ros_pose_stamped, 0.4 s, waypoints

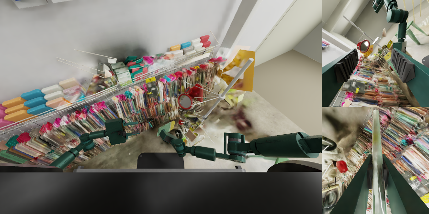R 360 -34 687, 67 32 -67, 22 78 58, 11. L 298 149 941, 21 -98 -5, -64 -9 -77, 59. Base. Camera 60 -1 1590, 51 0 -86, 0 -100 0
right_pose: {position: {x: 0.3598, y: -0.0343, z: 0.6869}, orientation: {x: 0.211, y: 0.889, z: 0.254, w: 0.317}}
right_gripper: {position: 0.0111}
left_pose: {position: {x: 0.2976, y: 0.1489, z: 0.9415}, orientation: {x: 0.316, y: -0.652, z: 0.668, w: 0.167}}
left_gripper: {position: 0.0589}
base: {forward: 0.0000, left: 0.0000, turn_left: 0.000}

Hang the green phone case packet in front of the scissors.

right_pose: {position: {x: 0.3661, y: -0.0785, z: 0.6627}, orientation: {x: 0.069, y: 0.911, z: 0.157, w: 0.375}}
right_gripper: {position: 0.0000}
left_pose: {position: {x: 0.2978, y: 0.1485, z: 0.9419}, orientation: {x: 0.313, y: -0.650, z: 0.671, w: 0.171}}
left_gripper: {position: 0.0597}
